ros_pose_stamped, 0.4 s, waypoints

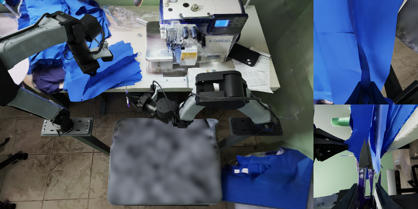R 114 130 58, 51 86 -4, -3 -3 -100, 19. L 200 283 110, -3 3 -100, -84 -54 1, 8. Camera -218 8 748, 39 1 -92, 0 -100 -1
right_pose: {position: {x: 0.1142, y: 0.1301, z: 0.0583}, orientation: {x: -0.694, y: 0.196, z: -0.178, w: 0.669}}
right_gripper: {position: 0.0188}
left_pose: {position: {x: 0.2001, y: 0.2833, z: 0.1096}, orientation: {x: -0.879, y: 0.477, z: 0.019, w: 0.004}}
left_gripper: {position: 0.0085}

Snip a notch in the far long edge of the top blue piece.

right_pose: {position: {x: 0.1099, y: -0.0036, z: 0.0840}, orientation: {x: -0.788, y: -0.033, z: -0.223, w: 0.573}}
right_gripper: {position: 0.0000}
left_pose: {position: {x: 0.2948, y: 0.3419, z: 0.1401}, orientation: {x: -0.897, y: 0.442, z: 0.004, w: 0.002}}
left_gripper: {position: 0.0000}
